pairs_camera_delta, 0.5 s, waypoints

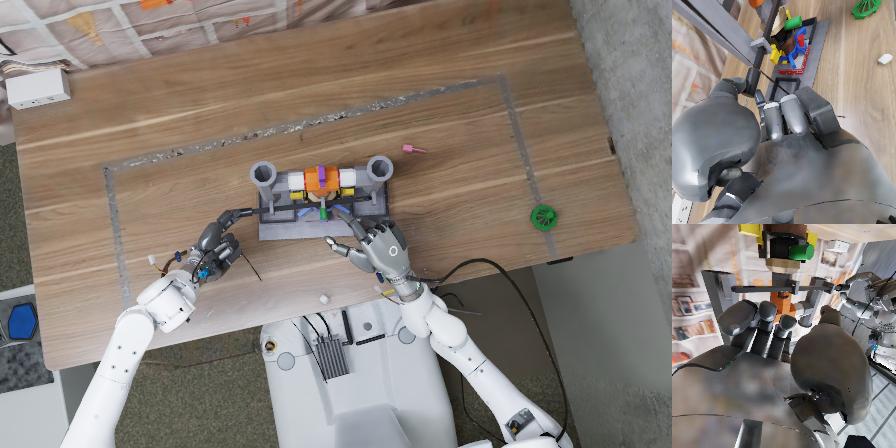R 0 3 1189, -79 -51 34, -22 75 62, 61, tips -58 -124 241, -56 -200 240, -11 -127 172, 11 -127 167, 23 -134 139. L -210 -22 1220, 75 -63 20, -2 28 96, 15, tips -67 152 217, -69 178 220, -32 148 127, -13 151 125, 2 166 111. Camera 1384, 0 -16 -99

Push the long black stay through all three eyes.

R: position x=+0 y=+0 z=+0 grip=-1 thumb thumb_x=+0 thumb_y=+0 thumb_z=+0 index index_x=+0 index_y=-1 index_z=+0 | L: position x=+12 y=-2 z=+3 rotation rx=+0.0 ry=+0.4 rz=+0.4 grip=-15 thumb thumb_x=+0 thumb_y=+0 thumb_z=+0 index index_x=+0 index_y=+0 index_z=+0 ring ring_x=+0 ring_y=+0 ring_z=+0
